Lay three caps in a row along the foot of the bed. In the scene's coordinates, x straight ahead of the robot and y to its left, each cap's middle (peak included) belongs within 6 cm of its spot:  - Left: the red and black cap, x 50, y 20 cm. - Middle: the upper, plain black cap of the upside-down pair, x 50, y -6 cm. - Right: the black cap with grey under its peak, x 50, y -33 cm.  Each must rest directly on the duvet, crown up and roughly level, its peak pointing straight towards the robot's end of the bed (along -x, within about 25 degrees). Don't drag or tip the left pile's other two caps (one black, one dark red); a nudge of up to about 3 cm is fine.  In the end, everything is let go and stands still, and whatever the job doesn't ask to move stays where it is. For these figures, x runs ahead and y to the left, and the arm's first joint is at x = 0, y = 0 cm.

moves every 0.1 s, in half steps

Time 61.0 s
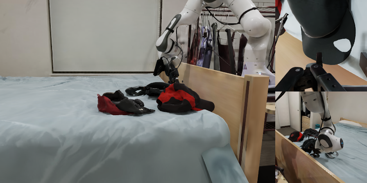C512 R563568603519562424486579560057e616431624

R498506501
R499506498
R499506498
R499506498
R499506498
R499504498
hold
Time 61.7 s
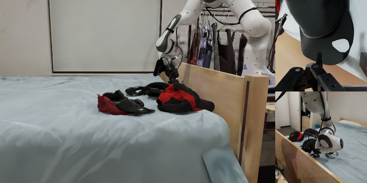C512 R563568603519562424486579560057e616431624

hold
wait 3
R496492501500496508500
R493486506503492518500
R480472510505484536495
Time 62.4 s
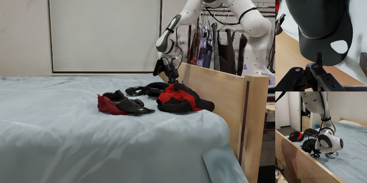C512 R562569604518563425480577560056e616431624

R471458514507478550495
R452444515509472564490
R442436514511468572494
R425436508510466576490
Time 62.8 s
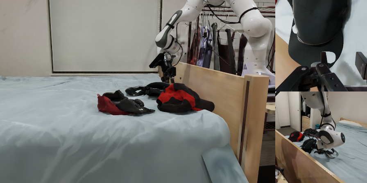C512 R554565607510570429453566558045e618428623

R413440501509466578494
R405448494507466579491
R402456491505464579500
R410468489503466574500
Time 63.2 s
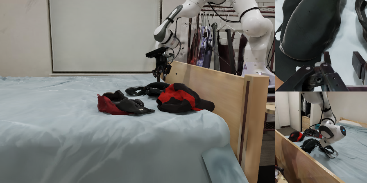C512 R538558607493575434418533546036e621424622

R414476488502468570500
R430490488500474560500
R442502485498478554500
R461510486495484543500
